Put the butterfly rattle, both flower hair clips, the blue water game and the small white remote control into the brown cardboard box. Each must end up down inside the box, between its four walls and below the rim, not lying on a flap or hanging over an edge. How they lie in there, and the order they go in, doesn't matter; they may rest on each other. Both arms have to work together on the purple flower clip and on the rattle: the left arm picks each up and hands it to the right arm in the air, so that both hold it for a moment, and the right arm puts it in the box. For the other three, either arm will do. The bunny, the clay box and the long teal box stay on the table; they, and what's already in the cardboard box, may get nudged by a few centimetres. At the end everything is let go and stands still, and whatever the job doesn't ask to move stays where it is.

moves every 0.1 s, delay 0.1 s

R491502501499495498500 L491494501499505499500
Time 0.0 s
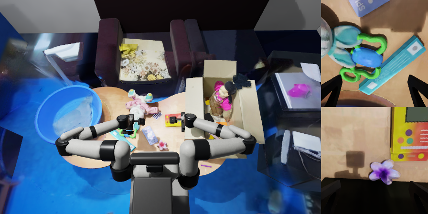C563 R538783361501600502500498600090e591695307 L444783357499600497504497400089e391694303

R482504503498491495500 L482488503498509499500
R474506503497487495500 L470481502498512500500
R472505505497485495500 L465478502500513500500
R479504505498488496500e484498522 L471482500500510500500
R478504503498487498500e484496519 L470484497501510501500
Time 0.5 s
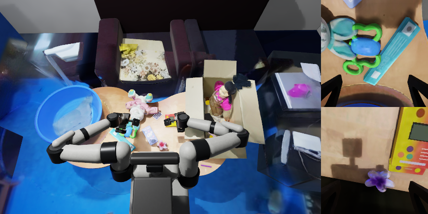C563 R530786362509600499483502599090e587698315 L435777356501600494486494401089e391685293

R478503503499486498500 L470484494502514500500e506476469
R481502502499488498500 L472485494502511500500e506479473
R480504500498486498500 L468486497504510501500
R481505501498483499500 L468488496505515500500
R485504500499488499500 L475494495503510500500
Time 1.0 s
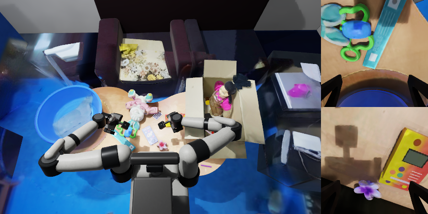C563 R520788362512599499461505592090e581697322 L422770352501600496464497407089e392676281

R485504499499487499500 L474497496503507501500
R483505499498483499500 L480497496504511500500
R480506498498480500500 L486497496503507500500
R481506498499480501500 L490499500
R482506497499481501500 L499500502
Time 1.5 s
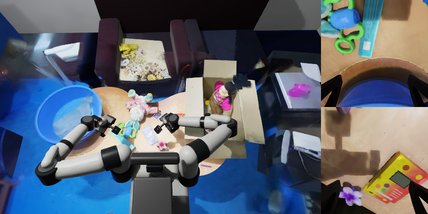C563 R512790361511599500437507577090e577698326 L412768349501600500453500412089e394673273

R482506497499481501500 L501500502
R481506498500480501500 L502500502
R482506498500480500500 L501500502
R482506498500480500500 L501500502
R482506498500480501500 L501500502
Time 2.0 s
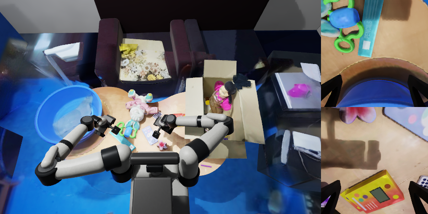C563 R503793359509600502414507551090e573699330 L412768349500600500453500412089e394673273

R482506498499480501500 L501500503
R483507497499481501500 L501500502
R481506498500481501500 L501500502
R481506497500480502500 L501500502
R482507496499480502500 L501500503
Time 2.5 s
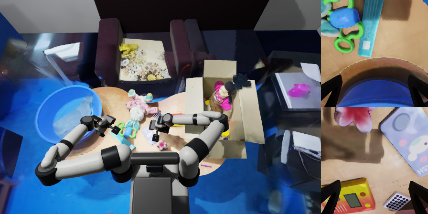C563 R495796357506600504402505519090e568701334 L412768349500600500453500412089e394673273

R483507496499480501500 L502500503
R482507497500480501500 L502500502
R480506497500480502500 L502500502
R481506496499480502500 L501500502
R482506496499482501500 L501500502
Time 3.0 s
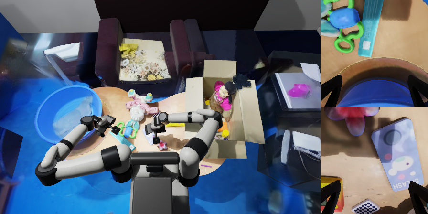C563 R487799355502600504401503484090e562703338 L412768349500600500453500412089e394673273

R487503498500489501500 L501500502
R488502498500490501500
R490503499500489501500
R489503499500490501500
R490501499500492501500
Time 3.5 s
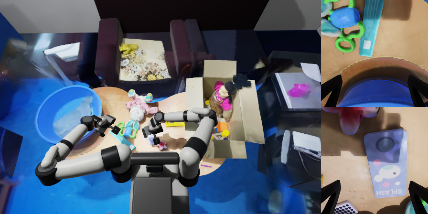C563 R482801353500600503407502463090e557705340 L412768350500600501452501412089e394673273

R493500500500495501500
R494500501500496501500
R493501501500495501500
R492501501500494501500
R491500500500494501500
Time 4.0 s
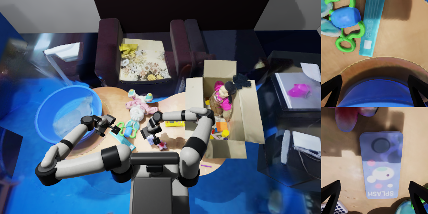C563 R480802353499600503411501454090e555706341 L412768350500600501452501412089e394673273

R493500501500495501500
R495500501
R497499502
R497499501
R497499502
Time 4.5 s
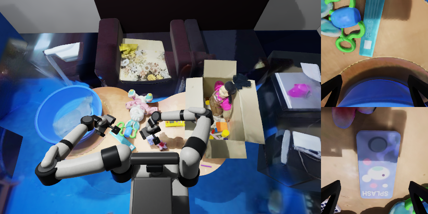C563 R478802352498600502414500450090e553707342 L412768350500600501452501412089e394673273

R498499502
R498499501
R498499501
R498500501
R498500502
R498499501
R498499501
R498499501
R498499502
R494511505501501500500
R491522508
R492528505
R494525501
R497519499
R498516499
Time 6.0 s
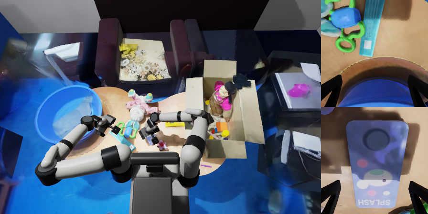C563 R476812355498600503413500450090e549713343 L412768350500600501452501412089e394673273

R499510500
R498507501
R498504500500500500460
R499503500500501500460
R499501500500500500460
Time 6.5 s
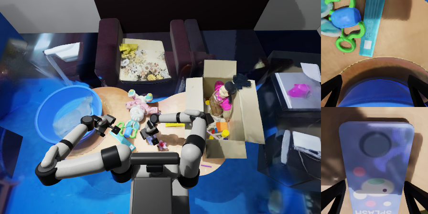C563 R476815355498600503413500450072e548716343 L412768350500600501452501412089e394673273

R500501500501500500460
R500501500501500500460
R500501500501501500460
R500491500
R500479500
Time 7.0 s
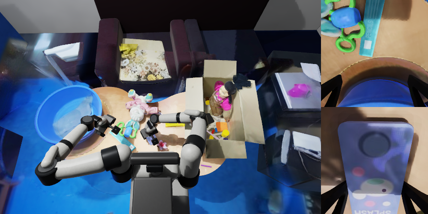C563 R475815355498600503413500450068e548715343 L412768350500600501452501412089e394673273

R499465504
R498457509
R495457512
R494463511
R498481506
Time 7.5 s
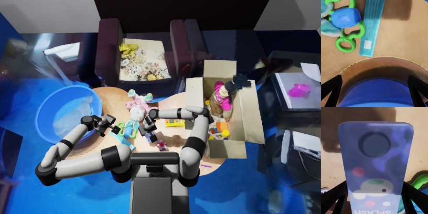C563 R473799357497600504413500451068e550706343 L412768350500600501452501412089e394673273

R500493503
hold
hold
hold
hold
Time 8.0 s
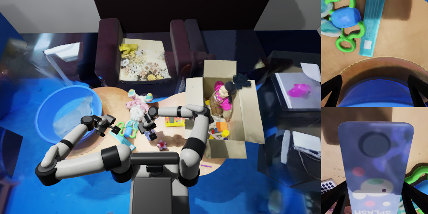C563 R473795358498600504413501451068e550702343 L412768350500600501452501412089e394673273

hold
R512483503501507500490
R524467506502515499490
R533457514505520499490
R534456518506521499490
R534458514505521499490
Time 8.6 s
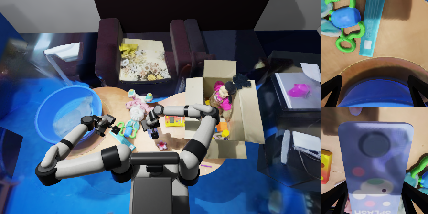C563 R482783359500600506405502468068e559694338 L412768350500600501452501412089e394673273

R533459514504521500490
R533459515504521501490
R534460515505522501490
R534461514505522501490
R533462513504521501490
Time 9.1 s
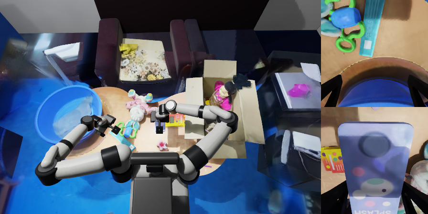C563 R497764364502599511400502503068e572679324 L412768350500600501452501412089e394673273

R533462515504521502490
R532463514504521502490
R532465513504521502490
R532466512504521503490
R533469511504521503490
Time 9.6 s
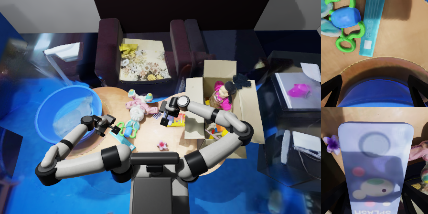C563 R512747369503599514407497537068e579670308 L412768350500600501452501412089e394673273

R534471510504521503490
R533475509503520504490
R533477508503520504490
R535480507503521504490
R536481506503521504490
